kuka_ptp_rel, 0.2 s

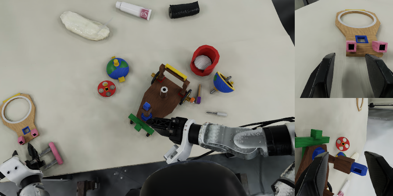R joints -90 -70 100 -47 -9 19 2, 235 13 129, 38 80 -47, 21 42 88, 46. L joints 16 63 -14 12 -75 -34 15, 238 411 28, 87 42 -26, 44 -90 1, 39. Camera 94 49 686, 37 -5 -93, -13 -99 0

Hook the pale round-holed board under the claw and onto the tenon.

R: PTP_REL {A1 2.39, A2 -0.19, A3 -0.11, A4 -0.82, A5 0.68, A6 1.49, A7 -2.96}
L: PTP_REL {A1 -2.16, A2 -0.36, A3 -0.37, A4 1.71, A5 -0.11, A6 1.16, A7 -0.63}
L: GRIP(40.5)
